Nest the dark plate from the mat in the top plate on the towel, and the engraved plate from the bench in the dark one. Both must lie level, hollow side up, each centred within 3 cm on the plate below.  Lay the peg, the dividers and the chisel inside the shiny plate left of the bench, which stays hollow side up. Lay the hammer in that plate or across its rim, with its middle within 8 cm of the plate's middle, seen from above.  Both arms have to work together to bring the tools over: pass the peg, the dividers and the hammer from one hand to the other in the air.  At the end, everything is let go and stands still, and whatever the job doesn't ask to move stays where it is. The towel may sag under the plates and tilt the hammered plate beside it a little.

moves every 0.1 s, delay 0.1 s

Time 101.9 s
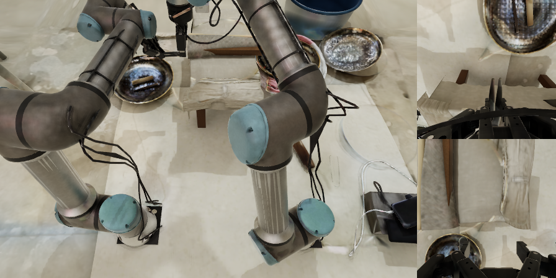C560 R476652427497600500499500400081 L451675448551586504492501600020

L425595591501485499490
L441574567501489499490
L421598575501486499490
L438576555500489499490
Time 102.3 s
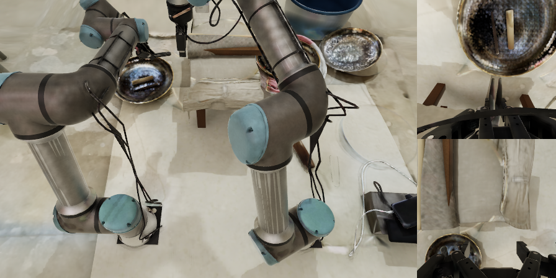C560 R476652427497600500499500400081 L435695468551586510480500598020

L423593557500487499490
L442571541500491499490
L436577539500490499490
L446566530500492499490
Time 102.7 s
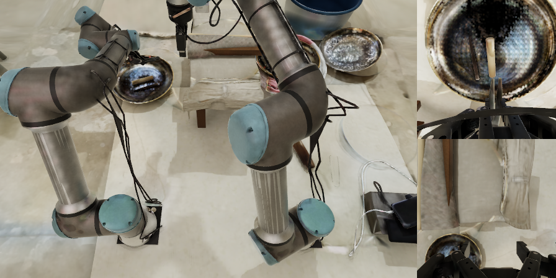C560 R476652427497600500499500400081 L418715481550585515471500596020

L459550521500494499490
L474533513500496499490
L486518507
L493509503
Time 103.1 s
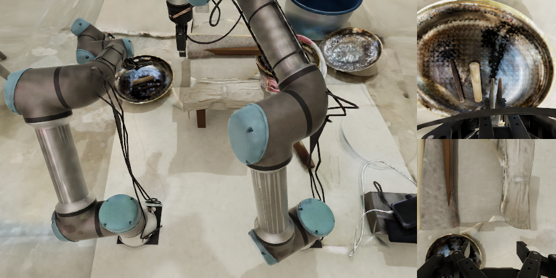C560 R476652427497600500499500400081 L407728486550585518466501594020

L497504501
L499502501
hold
hold
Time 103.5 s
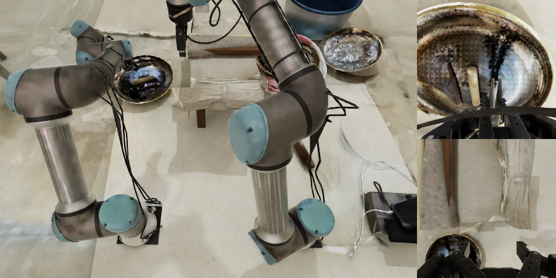C560 R476652427497600500499500400081 L406729486550585518465501594020

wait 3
L500502500
L500504500
L500509501
L500514501
L500517501
L501520501
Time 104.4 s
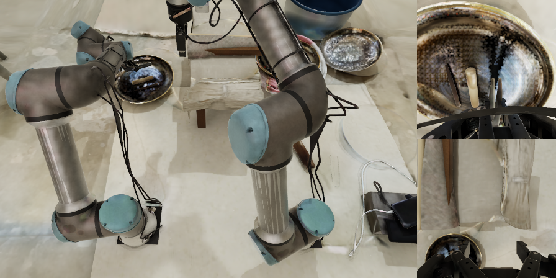C560 R476652427497600500499500400081 L406731487550585518465501594020

L501520501
L501521501
L501519501
L500518500
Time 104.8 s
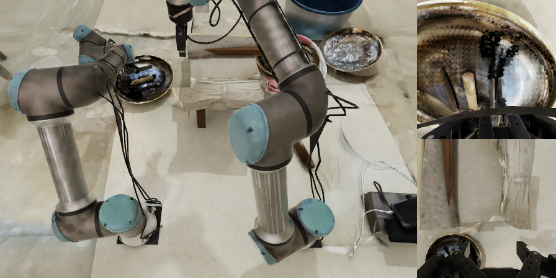C560 R476652427497600500499500400081 L406735487550585518465501594020

L500515500
L500512499
L500509499500500501520
L500506499500500501520
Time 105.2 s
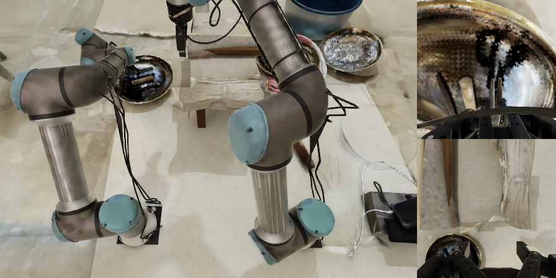C560 R476652427497600500499500400081 L406739488550585518465501594020

L500504499500500501520
L500503499500500500520
L500499499500500500511
L500496499
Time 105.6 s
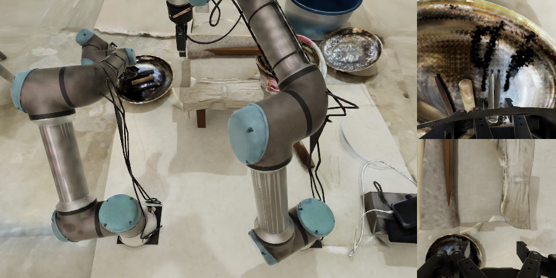C560 R476652427497600500499500400081 L406740488550585518465500594040

L500490499
L500484499
L500479500500500500540
L500476501500500500540
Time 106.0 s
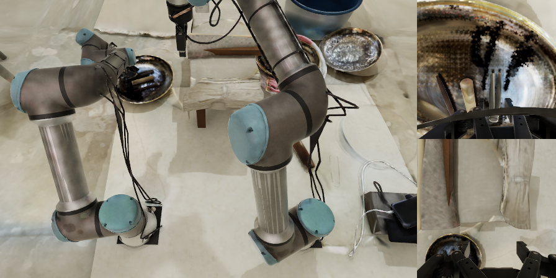C560 R476652427497600500499500400081 L406739487550585518465501594040

L500475501500500500540
L500474501500500500540
L500476501500500500526
L500479501500500500510
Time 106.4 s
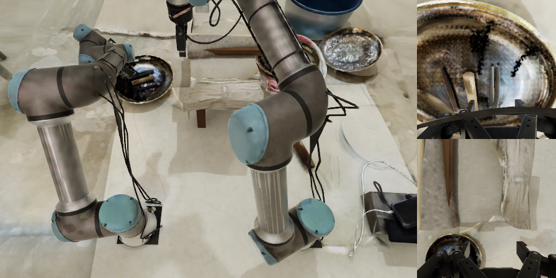C560 R476652427497600500499500400081 L406734487550585518465501594076

L500484500
L500488500
L500492500
L500494501
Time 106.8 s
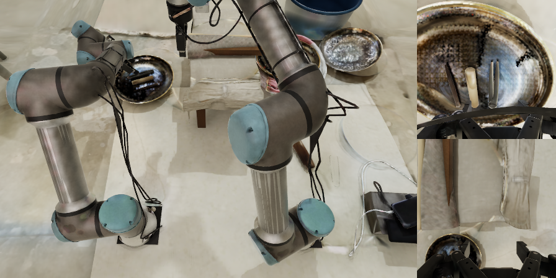C560 R476652427497600500499500400081 L406730487550585518465501594082

L500495501
L500496501
L500496501
L500497500
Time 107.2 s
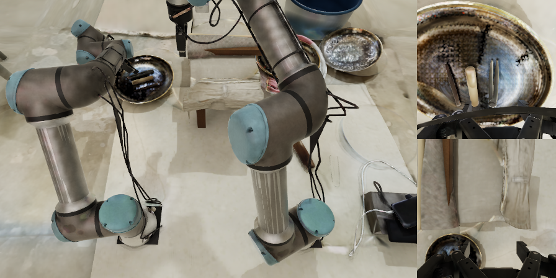C560 R476652427497600500499500400081 L406729487550585518465501594082

hold
hold
hold
hold
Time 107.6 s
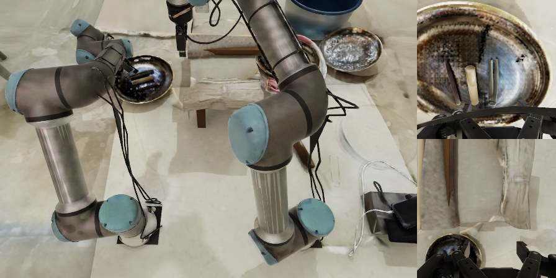C560 R476652427497600500499500400081 L406728488550585518465501594082

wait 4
R504500501
R517500501500502500500
R536501501500504500500
R559504500500506500500
R581507496500509500500
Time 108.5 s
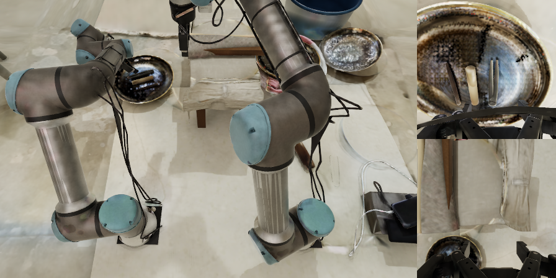C560 R482652428497600500497500400081 L406729487550585518465501594082

R600512490500511500500
R615518480500513499500
R623526469500514499500
R596522473500511499500
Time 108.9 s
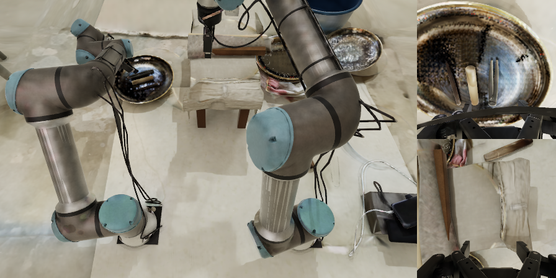C560 R503654426497600500489500401081 L406729487550585518465501594082

R596529464500512499500
R594535455500513500500
R597542445500514500500
R594548438500514500500
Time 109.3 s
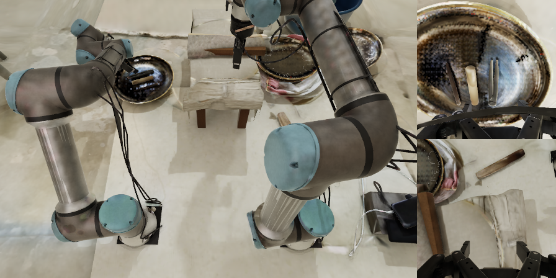C560 R527660419498600500479500402081 L406729487550585518465501594082

R585551435500513500500
R571550438500512500500
R556544446500510500500
R539534459500508500500
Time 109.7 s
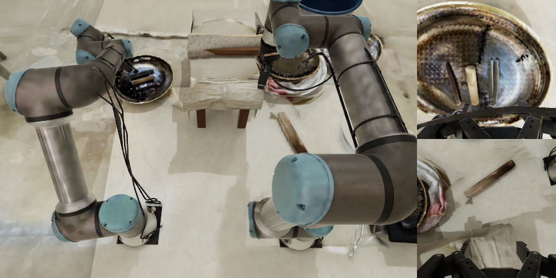C560 R549672404498600500468500405081 L406729487550585518465501594082

R524523474500505500500
R514514485
R507508493
R503504497
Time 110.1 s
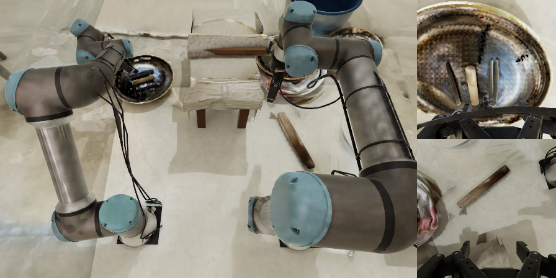C560 R557678397498600500463500407081 L406729487550585518465501594082

R502502499
hold
hold
hold
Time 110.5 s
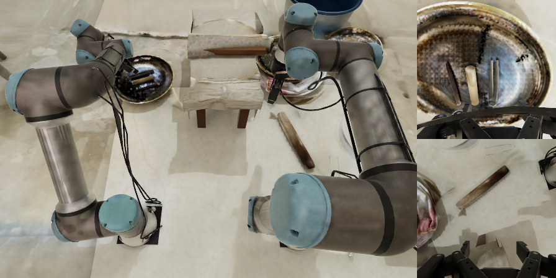C560 R557679396498600500463500407081 L406729487550585518465501594082

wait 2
R505507501500503500500
R521527504500511499500
R543555504499522499500
R567586500499534499500
R586612490499545499500
R571594488499538500500
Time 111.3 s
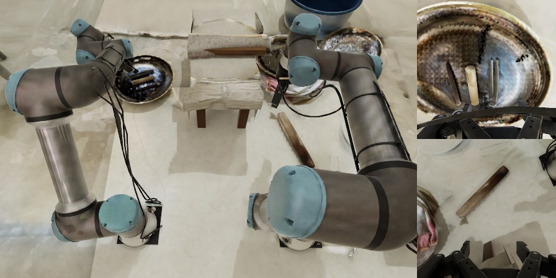C560 R566690398499600501449500414081 L406729487550585518465501594082

R575602474499543500500
R572605460499545500500
R555583465500536499500
R551583456500538499500
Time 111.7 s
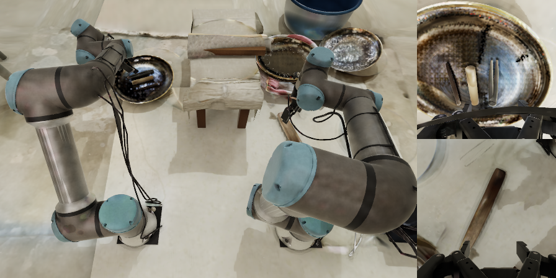C560 R587718392499600500419500441081 L406729487550585518465501594082

R541573455500535499500
R532560459500529500500
R521542469499521500500
R512525480499513500500
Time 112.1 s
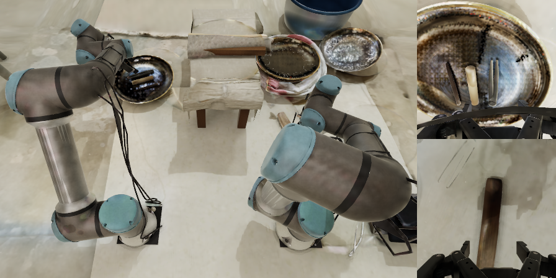C560 R596733384500600501407500462081 L406729487550585518465501594082

R506513489499507500500
R503507495500503500500
R501503498
R501502499
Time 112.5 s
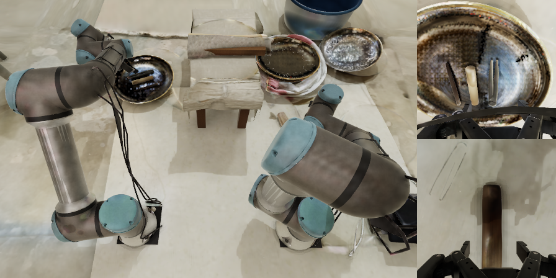C560 R598737380500600500405500470081 L406729487550585518465501594082

hold
hold
hold
hold
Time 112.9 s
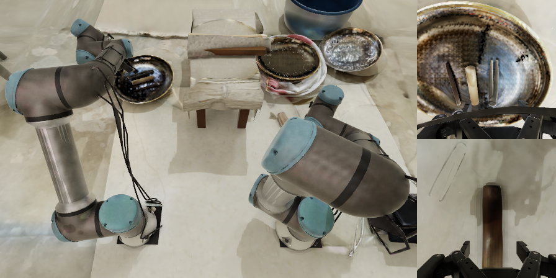C560 R599738380500600500405500470081 L406729487550585518465501594082

hold
R499503502
R499506503
R499508504
R499510503
R499511502
R499511501
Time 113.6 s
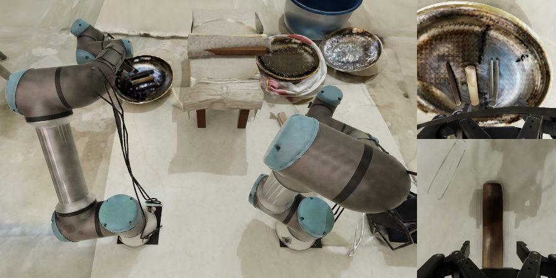C560 R598739381500600500405500470081 L406729487550585518465501594082

R500511501
R500511500
R500511500
R500511500
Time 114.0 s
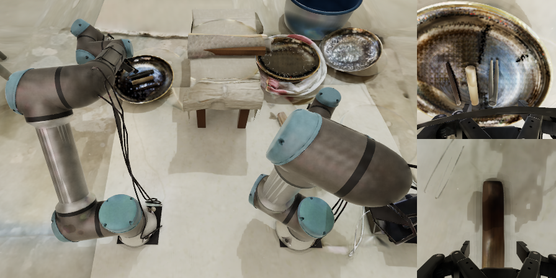C560 R598742381500600500405500470081 L406729487550585518465501594082

R500511500
R500511500
R500511500
R500511500
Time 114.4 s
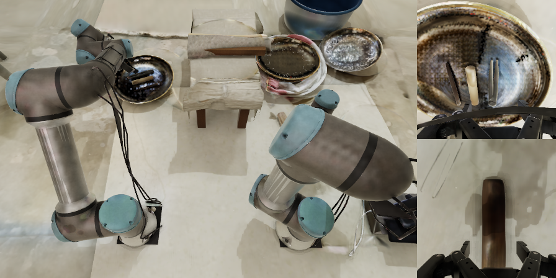C560 R598745381500600500405500470081 L406729487550585518465501594082

R500510500
R500509500
R499506500500500500460
R499504500500500500460
